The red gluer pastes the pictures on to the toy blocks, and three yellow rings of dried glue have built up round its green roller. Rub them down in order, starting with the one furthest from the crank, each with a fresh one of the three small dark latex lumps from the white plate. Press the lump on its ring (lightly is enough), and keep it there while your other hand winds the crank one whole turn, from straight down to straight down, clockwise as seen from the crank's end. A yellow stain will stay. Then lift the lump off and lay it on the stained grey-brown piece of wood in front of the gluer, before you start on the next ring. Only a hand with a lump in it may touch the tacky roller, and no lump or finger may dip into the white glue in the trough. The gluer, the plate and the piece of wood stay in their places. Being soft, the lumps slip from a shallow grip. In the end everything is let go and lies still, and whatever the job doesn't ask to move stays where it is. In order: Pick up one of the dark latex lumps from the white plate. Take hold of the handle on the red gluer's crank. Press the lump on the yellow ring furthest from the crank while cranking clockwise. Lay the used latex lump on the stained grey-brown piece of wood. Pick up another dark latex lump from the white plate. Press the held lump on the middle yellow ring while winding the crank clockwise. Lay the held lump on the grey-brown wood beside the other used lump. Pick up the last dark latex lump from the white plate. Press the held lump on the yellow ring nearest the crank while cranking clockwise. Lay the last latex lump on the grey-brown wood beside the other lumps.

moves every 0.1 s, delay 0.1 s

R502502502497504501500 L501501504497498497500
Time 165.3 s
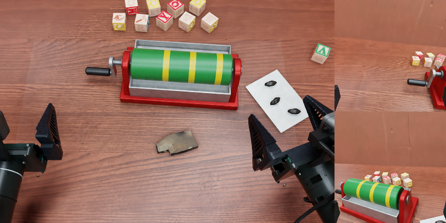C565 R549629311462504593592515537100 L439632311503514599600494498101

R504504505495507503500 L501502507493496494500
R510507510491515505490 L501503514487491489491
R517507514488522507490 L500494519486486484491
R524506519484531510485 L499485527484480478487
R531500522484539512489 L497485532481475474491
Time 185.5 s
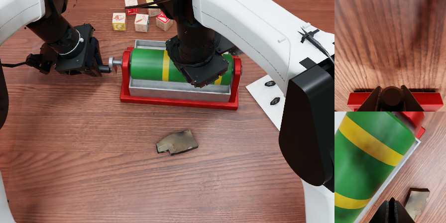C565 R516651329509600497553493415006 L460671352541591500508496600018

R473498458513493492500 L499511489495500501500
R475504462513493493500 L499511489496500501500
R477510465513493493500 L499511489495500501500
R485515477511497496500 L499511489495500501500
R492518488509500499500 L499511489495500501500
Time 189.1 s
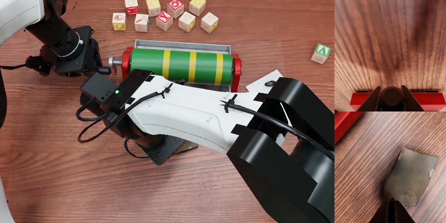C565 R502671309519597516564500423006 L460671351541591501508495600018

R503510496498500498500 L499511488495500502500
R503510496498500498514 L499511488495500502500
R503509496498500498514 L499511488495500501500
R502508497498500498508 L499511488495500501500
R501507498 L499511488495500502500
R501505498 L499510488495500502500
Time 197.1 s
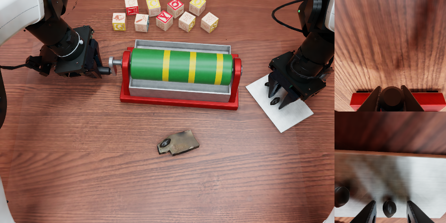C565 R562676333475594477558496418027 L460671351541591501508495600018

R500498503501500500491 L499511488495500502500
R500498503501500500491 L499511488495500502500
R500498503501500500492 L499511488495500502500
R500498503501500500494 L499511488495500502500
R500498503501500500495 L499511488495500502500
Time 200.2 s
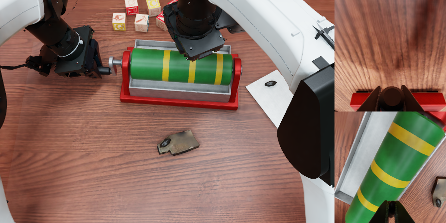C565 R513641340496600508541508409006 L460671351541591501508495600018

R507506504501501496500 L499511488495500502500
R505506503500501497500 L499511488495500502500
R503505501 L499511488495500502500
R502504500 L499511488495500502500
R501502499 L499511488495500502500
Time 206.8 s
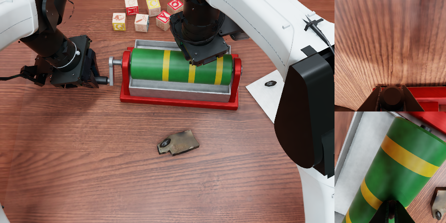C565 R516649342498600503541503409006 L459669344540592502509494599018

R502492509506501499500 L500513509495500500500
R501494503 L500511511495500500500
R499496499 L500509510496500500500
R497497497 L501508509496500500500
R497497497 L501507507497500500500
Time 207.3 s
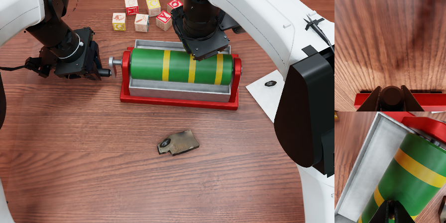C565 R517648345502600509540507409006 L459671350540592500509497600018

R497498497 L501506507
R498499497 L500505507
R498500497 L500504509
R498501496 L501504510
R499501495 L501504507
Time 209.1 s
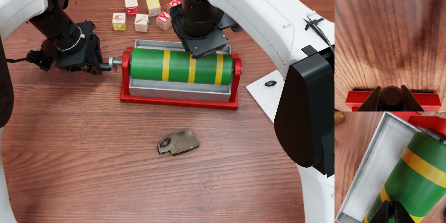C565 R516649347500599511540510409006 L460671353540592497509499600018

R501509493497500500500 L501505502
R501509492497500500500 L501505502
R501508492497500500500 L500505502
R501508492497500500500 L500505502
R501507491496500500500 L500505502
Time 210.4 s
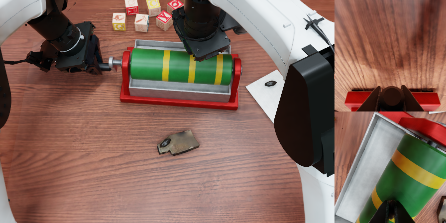C565 R518648345502600507540505408006 L460671353541591500509497600018

R492492502496499503500 L498512483496500501500
R492491501497499504500 L498512483496500501500
R492492502498499504500 L499511484496500501500
R493493501498499504500 L499511486495500502500
R493496502498499503500 L499511486495500502500
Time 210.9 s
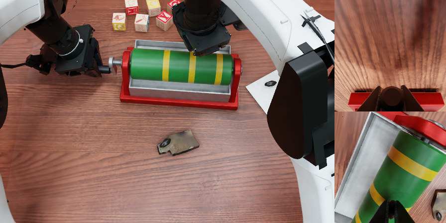C565 R517646344502600502539501408006 L460671352541591501509495600018

R493497502499499503500 L499511487495500502500
R494498502 L499511487495500502500
R494498502 L499511487495500502500
R494498502 L499511487495500502500
R495498502 L499511487495500502500
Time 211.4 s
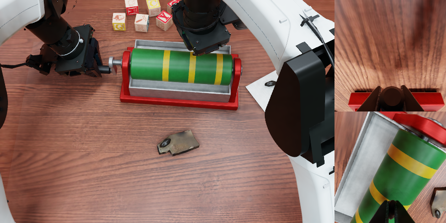C565 R517645344501600500539500408006 L460671352541591501509495600018

R495498502 L499511487495500502500
R497499501 L499511487495500502500
L499511487495500502500
L499511487495500502500
L499511487495500502500
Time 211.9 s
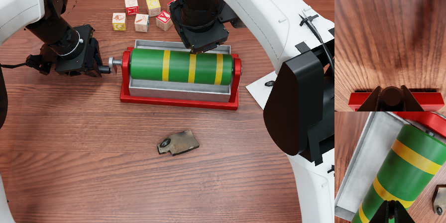C565 R516645344499600500540501408006 L460671352541591501509495600018

L499511487495500502500
L499511487495500502500
R501501501499500500500 L499511487495500502500
R503503501498500500500 L499511487495500502500
R503508502496500500500 L499511487495500502500
R503510501495500500500 L499511487495500502500
R501509501496500500500 L499511487495500502500
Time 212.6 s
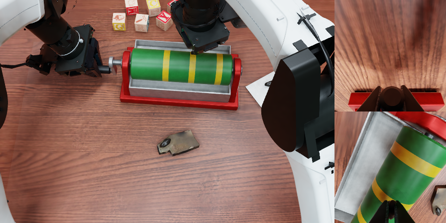C565 R517646345499600497540498408006 L460671352541591501509495600018

R500508500 L499511487495500502500
R499506500498500501500 L499511487495500502500
R500506499 L499511487495500502500
R500508499 L499511487495500502500
R500507499 L499511487495500502500
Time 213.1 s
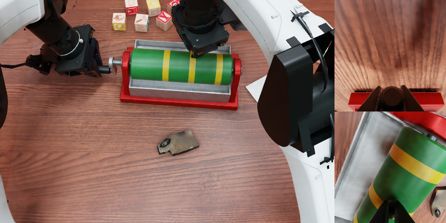C565 R517648345499600494540495409006 L460671352541591501509495600018

R501508498 L499511487495500502500
R501509499 L499511487495500502500
R501510498 L499511487495500502500
R501509498 L499511487495500502500
R501511498 L499511487495500502500
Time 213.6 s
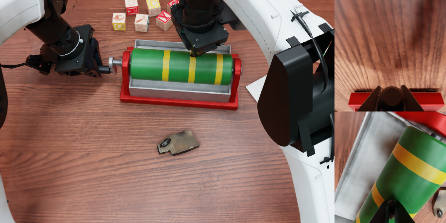C565 R516649346498600495540496409006 L460671352541591501509495600018

R501511498 L499511487495500502500
R501511497 L499511487495500502500
R501511497 L499511487495500502500
R501510497 L499511487495500502500
R501510497 L499511487495500502500
R501510497 L499511487495500502500
R501510497 L499511487495500502500
R501509497 L499511487495500502500
R501509497 L499511487495500502500
R501509497 L499511487495500502500
R501507497 L499507497495500502500
R501507497 L500504507495500502500
R501506497 L501493524497500502500
R501506497 L501482537
R501505498 L502469546504500501500
R502504500 L502457550508500501500
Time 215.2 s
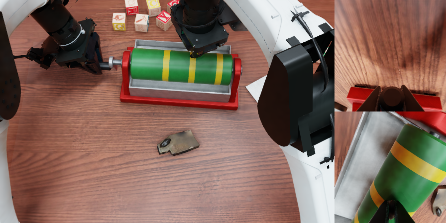C565 R516649344497600493540494409006 L460670354541591488509509599018

R502503504 L502446546512500501500
R503503507502500497500 L501441539513500501500
R504502507502500497500 L501445526514500501500
R504502507503500497500 L500447521516500500500
R504502507503500497500 L500445507518500499500
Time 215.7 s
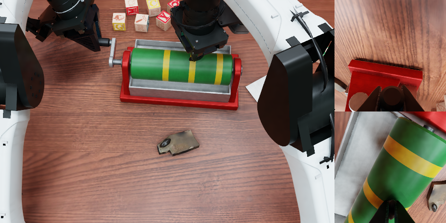C565 R516648343496599490540492409006 L460658361538591482509516598018

R504502507503500497500 L501442492517499498500
R504502507503500497500 L500447476515499497500
R504501507503500497500 L499452463511499498500
R504501507503500497500 L499461465507499498500
R504500507503500497500 L499479462503499498500
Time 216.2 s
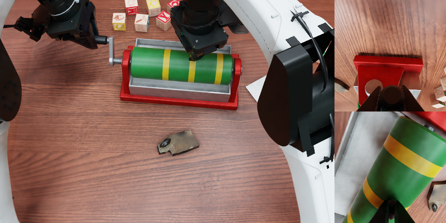C565 R516648343496599490540493409006 L460651356538592494510502599018

R504500507503500497500 L499493462503499498500
R504500507503500497500 L499495463
R504500507503500497500 L499507461497499499500
R504499507503500497500 L500516465
R504499507503500497500 L500513472
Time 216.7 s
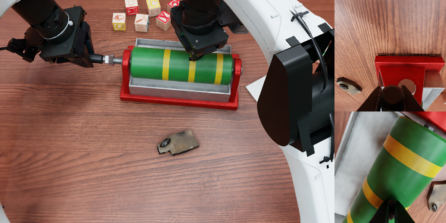C565 R516648343496599490540493409006 L459652345539592499510497599018

R504500506502500497500 L500520476496499499500
R503499503 L500524481497499499500
R502499501 L501530486
L501533492
R500499498 L502533500496499499500
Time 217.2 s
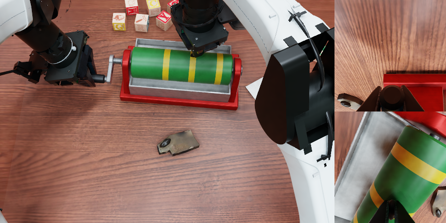C565 R516649345499600493540494409006 L459663341539592500510495599018

R500499498 L502535505494499499500
R499500498 L502527502494499499500
R499500498 L502517504494499499500
R499500498 L501513505493499499500
R499501498 L501512507494499500500
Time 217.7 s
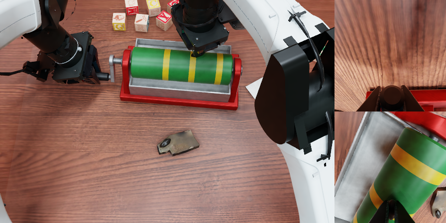C565 R517649345500600493540494409006 L459670347540592502510494599018

R499501498 L501510506495499500500
R499502498 L500509505495499500500
R499502498 L500508505496499500500
R499502498 L500506505497499500500
R499503498 L500505505497499500500
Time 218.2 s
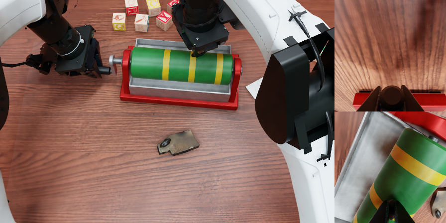C565 R517649346500600493540494409006 L460671351540592499510497599018

R498503497 L501505506497499500500
R498503497 L501504508
R499502498 L500504507
R499501498 L500504506
L500504505
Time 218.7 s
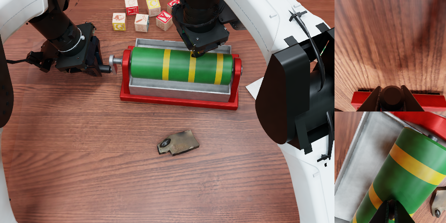C565 R517649345499600493540494409006 L460671352540592496510500600018

R499500499 L500504505
R499499499 L500504505
L501504505
L501504504
L500504504
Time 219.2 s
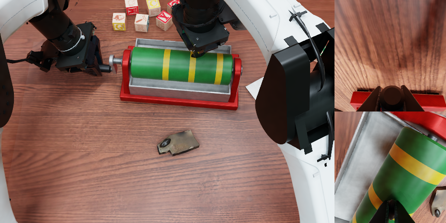C565 R517649345499600492540493409006 L460671352540592496510500600018

L500504504
R499492501 L500508497
R498484503 L499511491
R494481493501498502500 L499511490
R490481484503495504500 L498511488497499501500
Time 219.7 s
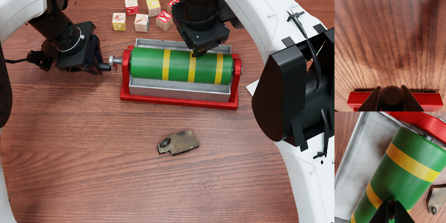C565 R517647345500600490540491409006 L460671353541591499510497599018

R487492461501491506500 L498511488496499501500
R483496445501487508500 L498511488496499501500
R480503430498484508500 L498511488495499502500
R478510427497484509500 L498511488495499502500
R481515434498485509500 L498511488495499502500
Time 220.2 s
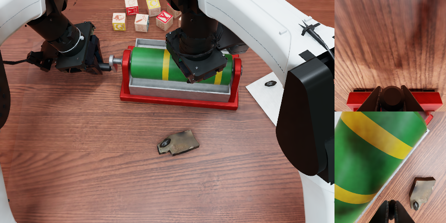C565 R514652329497599489551492414006 L460671353542591500510495599018

R483517439499485510500 L498511488495499502500
R487522455499488508500 L498511488495499502500
R491526467499492506500 L498511488495499502500
R494521482500495504500 L498511488495499502500
R496513488500497503500 L498511488495499502500
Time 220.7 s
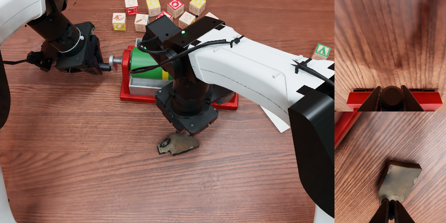C565 R510666312491599486563494422006 L460671353542591500510495599018

R495503493501497503500 L498511488495499502500
R496499493500498502500 L498511488495499502500
R496497494 L498511488495499502500
R496497494501498502500 L498511488495499502500
R496497494 L498511488495499502500
R496496494 L498511488495499502500
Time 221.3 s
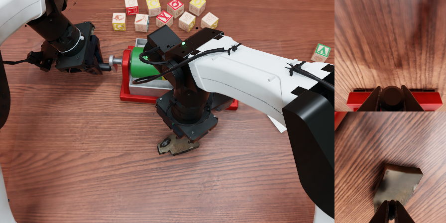C565 R510669311490599486563495423006 L460671353542591500510495599018

R496494496 L498511488495499502500
R497494499 L498511488495499502500
R498494500 L498511488495499502500
R499496500 L498511488495499502500
R499498500 L498511488495499502500
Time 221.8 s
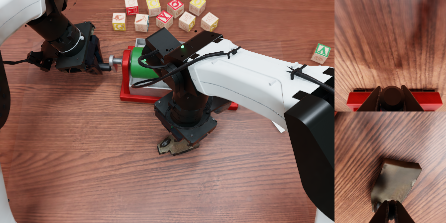C565 R510668309489598486564496424006 L460671353542591500510495599018

L498511488495499502500
L498511488495499502500
L498511488495499502500
R501505499 L498511484495499502500
R502510499 L498511479495499502500
R502513498 L498511480495499502500
R502514499 L498511483495499502500
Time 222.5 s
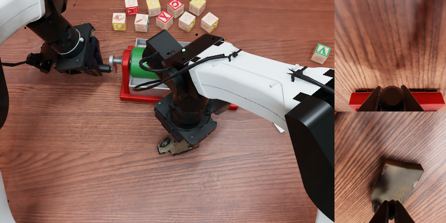C565 R509670309488599487565498424006 L460671352542591501510495599018

R501512499 L498511485495499502500
R501511499 L498511485494499502500
R501510499498500498500 L498511485494499502500
R502510498497500498500 L498511486494499502500
R502510498497500498500 L498511486494499502500
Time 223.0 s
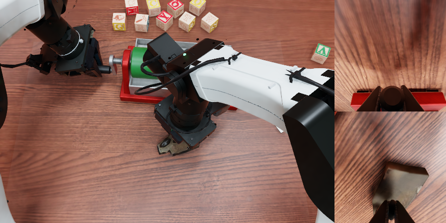C565 R509671310487599489565500424006 L460671352542591501510494599018

R502510498497500498500 L498511486494499502500
R502510498497500498514 L498511486495499502500
R502510498497500498514 L498511487495499502500
R502508499498500498508 L498511485494499502500
R501505500 L498511485494499502500
L498511485494499502500
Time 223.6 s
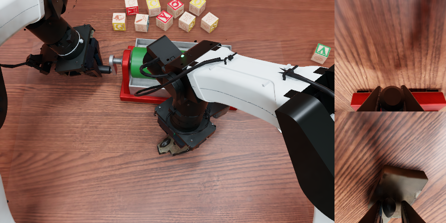C565 R509673309489598486565497424019 L460671352542591501510494599018

L498511486494499502500
L498511486494499502500
L498511486494499502500
R500500501500500500515 L498511486494499502500
R500499501500500500515 L498511486495499502500
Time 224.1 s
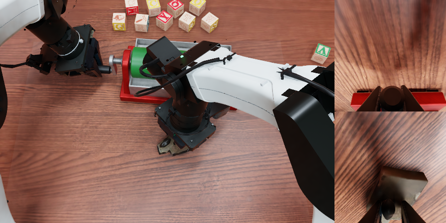C565 R510673309489598486565497424023 L460671352542591501510494599018

R500499501500500500506 L498511487495499502500
L498511485494499502500
L498511485494499502500
L498511485494499502500
R498492503 L498511486494499502500
R495485506 L498511486494499502500
R495470509 L498511486494499502500
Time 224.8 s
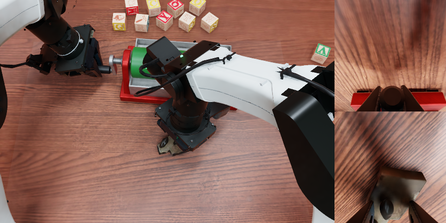C565 R510673309490598485565495424033 L460671352542591501510494599018

R496460511 L498511486494499502500
R500446511502504503500 L498511486495499502500
R503434514503508505500 L498511487495499502500
R516434524505513507500 L498511485494499502500
R527439532506515509500 L498511485494499502500
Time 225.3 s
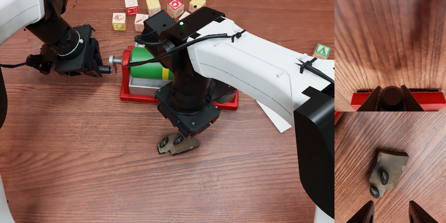C565 R511657310492598481563490423033 L460671352542591501510494599018

R541458536504515508500 L498511486494499502500
R548473538503514507500 L498511486494499502500
R550483537502512507500 L498511486494499502500
R550487537502510507500 L498511486494499502500
R550492537501510506500 L498511487495499502500
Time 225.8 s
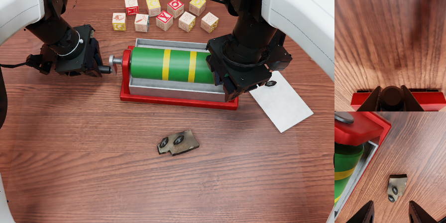C565 R530645324481597486543495410033 L460671352542591501510494599018

R551496536500509505500 L498511487495499502500
R550503536500509505500 L498511486494499502500
R549507536501510505500 L498511485494499502500
R541524530500510505500 L498511486494499502500
R533538524499510505500 L498511486494499502500
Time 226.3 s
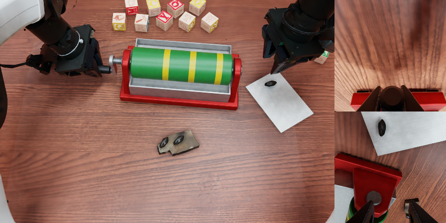C565 R553648339474596489527496404033 L460671352542591501510494599018

R519544515500507505500 L498511486494499502500
R509545505498505504500 L498511486494499502500
R503536496496503503500 L498511487495499502500
R501529495497502503500 L498511487495499502500
R502517495498502502500 L498511486494499502500
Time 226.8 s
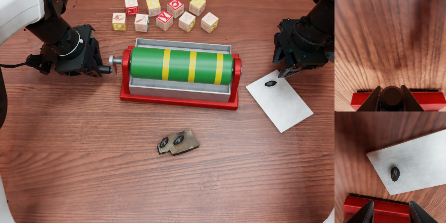C565 R559664345470595492520498402033 L460671352542591501510494599018

R502509494498502502500 L498511485494499502500
R501505494 L498511486494499502500
R501505495 L498511486494499502500
R501504495 L498511486494499502500
R501504496 L498511487495499502500
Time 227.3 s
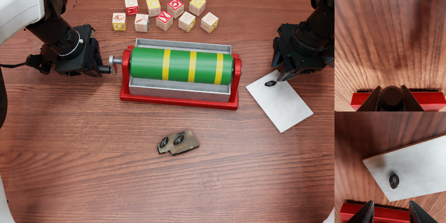C565 R560666345469595492519497402033 L460671352542591501510494599018

R501503497 L498511487495499502500
R500501498 L498511486494499502500
L498511485494499502500
L498511486494499502500
L498511486494499502500
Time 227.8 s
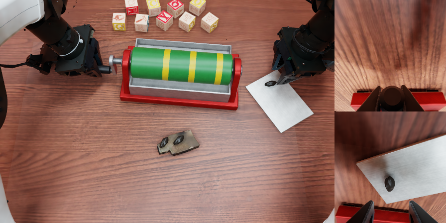C565 R560667343468594490518496402033 L460671352542591501510494599018

L498511486494499502500
R499503500 L498511487495499502500
R499507500 L498511487495499502500
R498511499499501500500 L498511486494499502500
R497512498 L498511485494499502500
R496513498498502500500 L498511486494499502500
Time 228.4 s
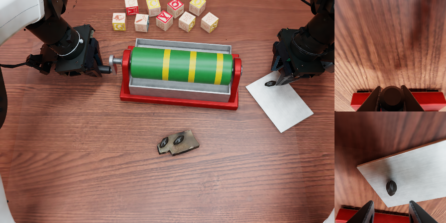C565 R560669344468594492518498402033 L460671352542591501510494599018

R496513497 L498511486494499502500
R496512497 L498511486494499502500
R496512497 L498511486495499502500
R496509498 L498511487495499502500
R496508499 L498511485494499502500
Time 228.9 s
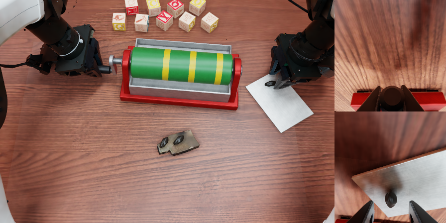C565 R560673344468594492516497401033 L460671352542591501510494599018

R496507501 L498511485494499502500
R496506501 L498511486494499502500
R496505501 L498511486494499502500
R497503501 L498511486494499502500
R497502501 L498511486494499502500
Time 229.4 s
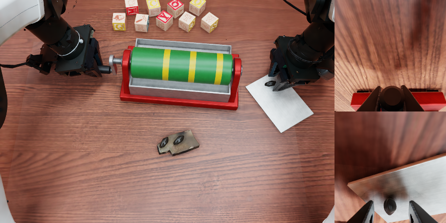C565 R560675343468594491516496401033 L460671352542591501510494599018

R496502501 L498511487494499502500
R496502501 L498511487495499502500
R497501501 L498510487495499502500
R497500501 L498511486494499502500
R497499502 L498511486494499502500
R498499502 L498511486494499502500
R499499502 L498511487494499502500
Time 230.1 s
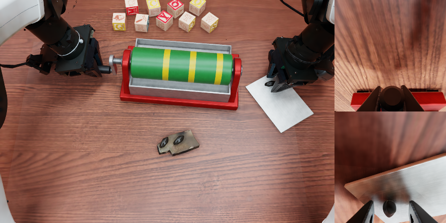C565 R559675343468594490516495401033 L460671352542591501510494599018

R501499502 L498511487495499502500
R501499502 L498511487495499502500
R501499502 L498511486494499502500
R500499502 L498511485494499502500
R501498502 L498511486494499502500
R500498502 L498511486494499502500
R500499502 L498511486494499502500
L498511487495499502500
L498511487495499502500
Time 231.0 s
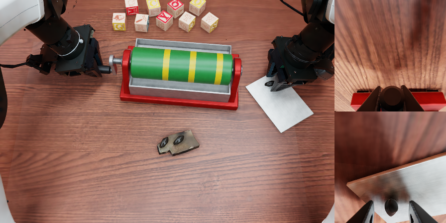C565 R559675344468594491516496401033 L460671352542591501510494599018

L498511486494499502500
R500500500501500499495 L498511485494499502500
R500500500501500500495 L498511486494499502500
R500500499500500500491 L498511486494499502500
R500500498499500500491 L498511486494499502500
R500500498499500500491 L498511487494499502500
R500500498500500500491 L498511487495499502500
